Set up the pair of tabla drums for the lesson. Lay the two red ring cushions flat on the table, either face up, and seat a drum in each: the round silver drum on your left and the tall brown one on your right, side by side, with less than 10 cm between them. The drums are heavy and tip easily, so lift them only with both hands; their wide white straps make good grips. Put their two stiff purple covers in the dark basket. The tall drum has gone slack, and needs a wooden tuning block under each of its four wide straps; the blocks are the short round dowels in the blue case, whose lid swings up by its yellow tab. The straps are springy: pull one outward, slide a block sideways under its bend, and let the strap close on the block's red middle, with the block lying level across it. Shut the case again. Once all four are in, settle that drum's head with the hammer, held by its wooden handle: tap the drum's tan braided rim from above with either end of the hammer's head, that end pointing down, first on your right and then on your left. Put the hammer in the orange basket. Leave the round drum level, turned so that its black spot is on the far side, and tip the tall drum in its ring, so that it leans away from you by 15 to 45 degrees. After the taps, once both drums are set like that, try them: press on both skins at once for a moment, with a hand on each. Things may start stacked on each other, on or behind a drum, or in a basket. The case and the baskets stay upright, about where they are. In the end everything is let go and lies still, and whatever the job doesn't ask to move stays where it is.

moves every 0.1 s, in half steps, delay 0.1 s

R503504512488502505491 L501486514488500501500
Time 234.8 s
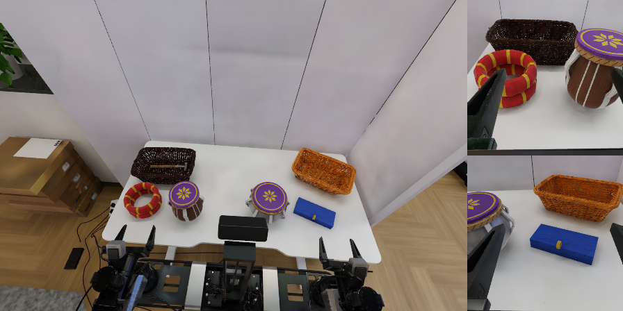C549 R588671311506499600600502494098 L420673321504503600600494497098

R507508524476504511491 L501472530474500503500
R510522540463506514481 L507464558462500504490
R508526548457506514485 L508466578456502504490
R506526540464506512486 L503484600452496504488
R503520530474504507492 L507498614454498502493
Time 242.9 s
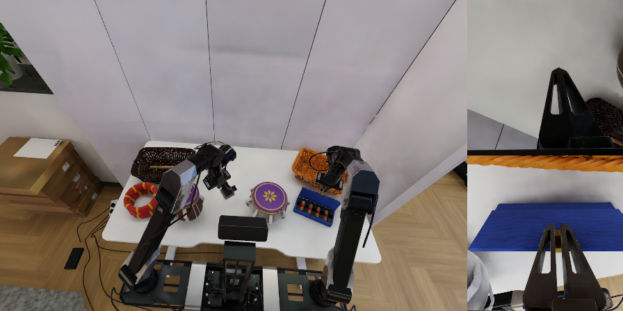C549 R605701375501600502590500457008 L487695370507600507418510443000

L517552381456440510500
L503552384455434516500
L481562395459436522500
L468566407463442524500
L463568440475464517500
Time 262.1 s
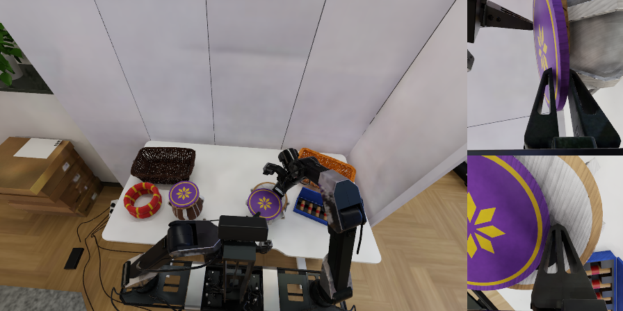C549 R546691369472594520557500582000 L528692342556520580489598483012

L498504502500500502491
L498504502500500502491
L498504502498500500491
hold
hold
hold
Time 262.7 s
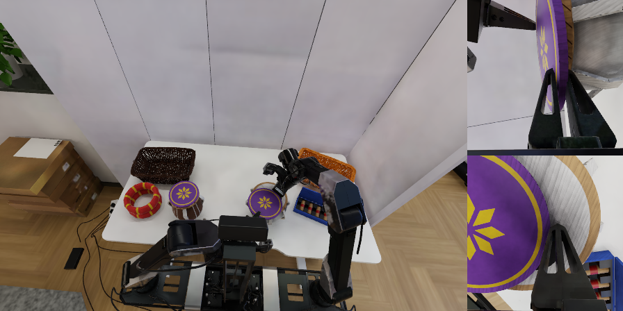C549 R546691369472594520557499582000 L528691342556520580489598483010

hold
R504482506
R509464514
R511438514508504506514 L491486488
R511422514518510509513 L483472475
R503426472521512519528 L472448467500496504491
R489436436523510527520 L464432464500494504492
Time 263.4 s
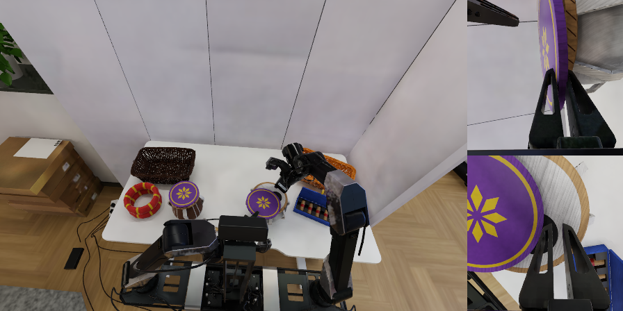C549 R546680369468591525560500580016 L525689341555522581488598482009

R486454409521506525518 L462428500498482504492
R484462403521500523509 L460438538494472506494
R489474424517498517505 L457434572494462504494
R496482448513500513500 L448432592496456504494
R499492478506500506500 L436438595496456504494
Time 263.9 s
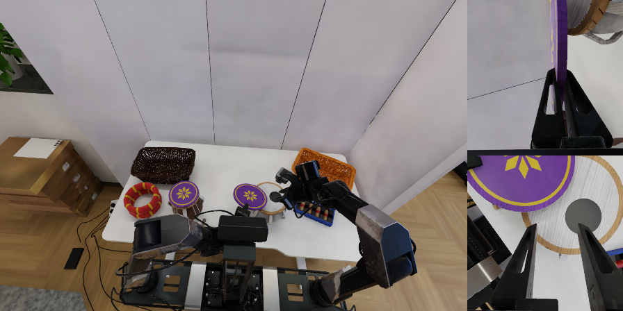C549 R543671350452579539563500578039 L513679348532532589481594473007

R502496494 L424444594496458506494
R500496504 L414450586494458504494
R500494506 L408458582494458502494
R500496506 L401470575494460500494
R502496504 L397480571492460496494
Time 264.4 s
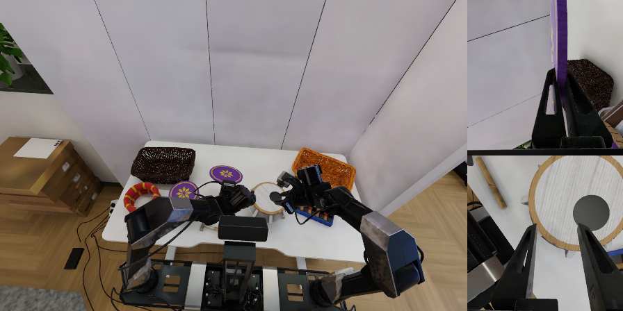C549 R543670347450577539563501578039 L492672370495541591485590459007

R502498504 L395492567492460494494
R500498502 L395496567494458494494
L391502563494456492494
L391506561492456492494
L391504561494454490494
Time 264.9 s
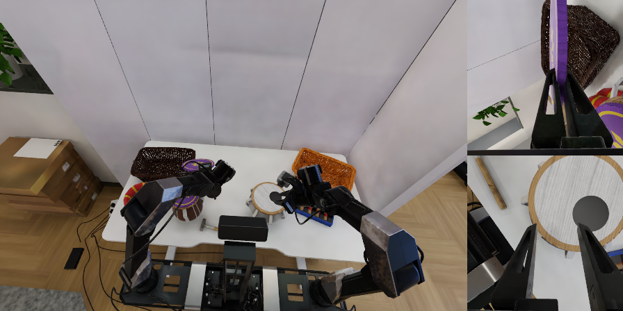C549 R543670348450577539563501578039 L464673385465551579505585447007

L391502561495452488494
L391504559497452486494
L389508559499452484494
L390514557501454482494
L388520557503454482494
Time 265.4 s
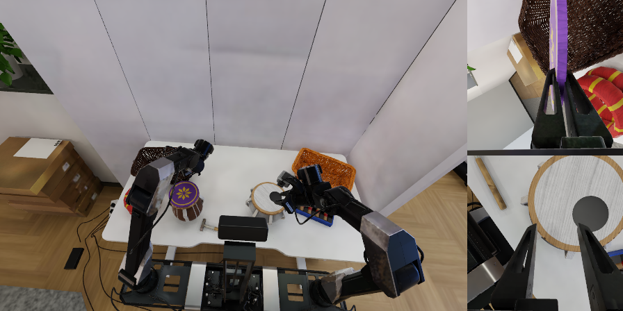C549 R543670348450577540563501578039 L436678398443562555537578450007

L398536551503460484494
L408550548505466484494
L436556535506480490494
L457554528506490498494
L477554519
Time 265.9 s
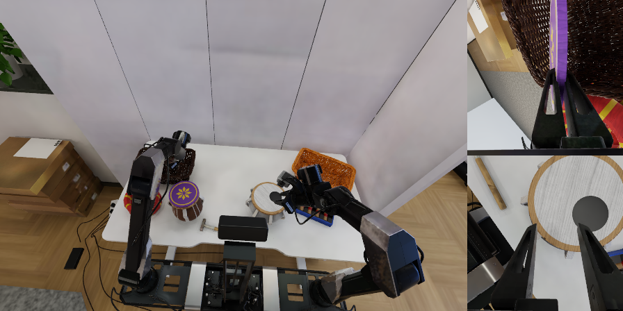C549 R543670348450577540563501578039 L413690407438569537559572464007

L485554519
L489542515
L488532511
L494518510
L496514510
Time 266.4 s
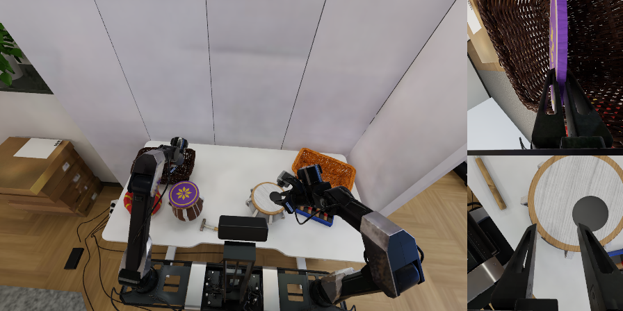C549 R543670348450577540563500578039 L409702410437569537559573464007

L500504508
L502498506
L502498506
L502496506
L504496506
L504496506
L504498506
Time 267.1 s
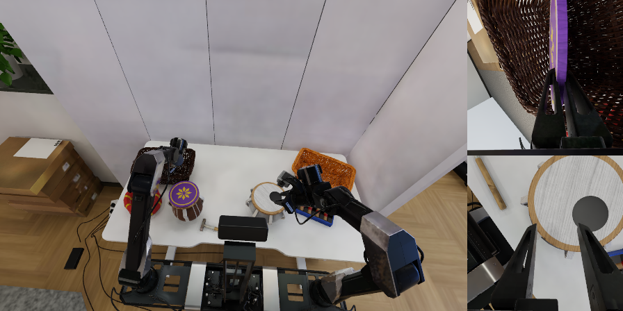C549 R543670348450577540563500578039 L408702410437568537558573465007

L502498504
L502498502
L502498500
L502496500
L502498500500500500540
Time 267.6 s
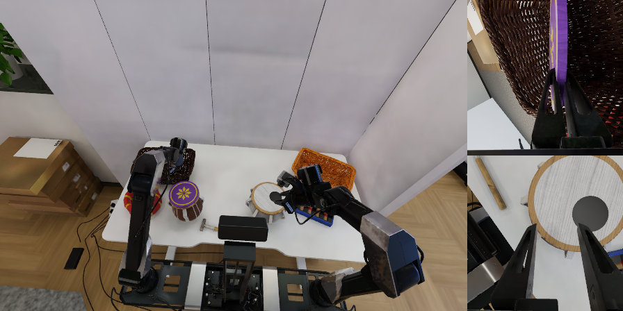C549 R543670348450577540563500578039 L408703411437568538558574466007

L500500500500500500540
L500500500500500498538
L500498500500500498517
L500498500500500500505
hold
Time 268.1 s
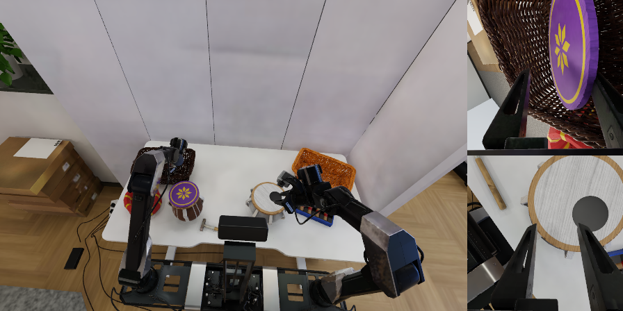C549 R543670348450577540563500578039 L409703411437568538559573466054

hold
hold
L510490496
L520480489
L529464487
L535450484
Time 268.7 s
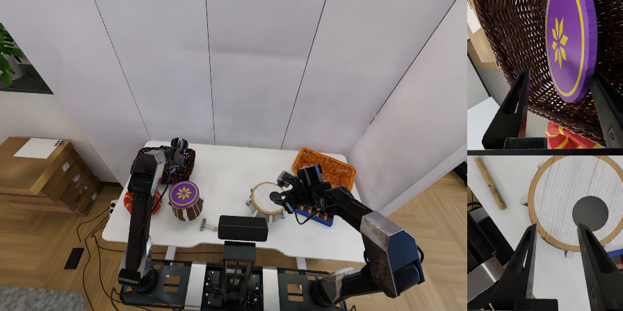C549 R543670348450577540563500578039 L410702409437569536559572464054

L537430484
L537416480502502498500
L522434463499514478500
L506458446496522458500
L472488421494522456500
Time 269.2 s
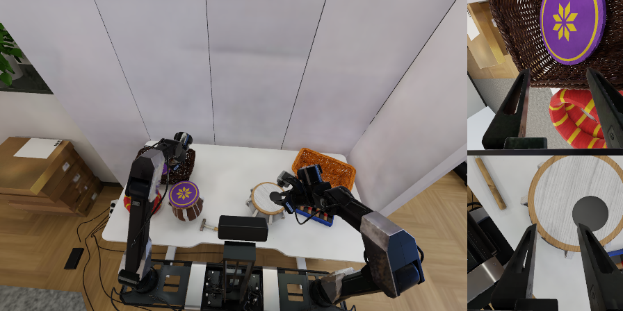C549 R543670348450577540563500578039 L419688402448576539563565458054

L452512410494522458500
L445532392488516458500
L443536384484512459500
L447538382482510455500
L449538382482506453500
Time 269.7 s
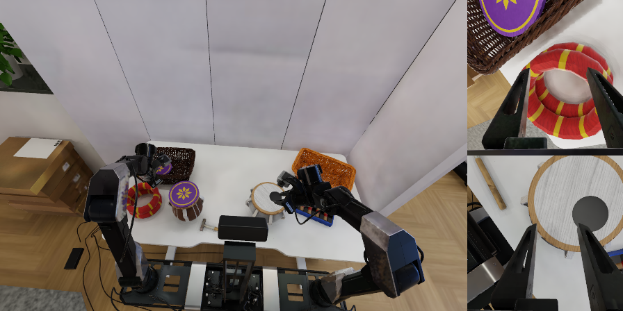C549 R543670348450577540563500578039 L410693379491592537573532439054

L459534388488506455500
L471528389492508456500
L486516415499506468500
L495506442505502478500
L501500472506500490500
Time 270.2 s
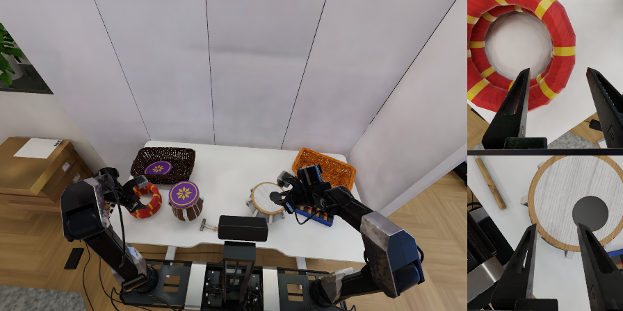C549 R543670348450577540563500578039 L405699355527591530572502430054

L497500488
hold
hold
hold
L502512506
